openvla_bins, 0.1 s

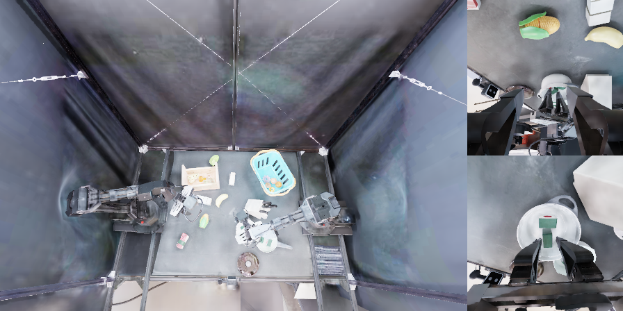R 78 420 1148, -6 32 94, 87 -44 20, 30. L -194 263 1051, 51 59 63, 43 -80 41, 45. Camera 1258, 1 -44 -90

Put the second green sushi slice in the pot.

129 123 115 128 128 128 115 128 128 128 128 128 128 176
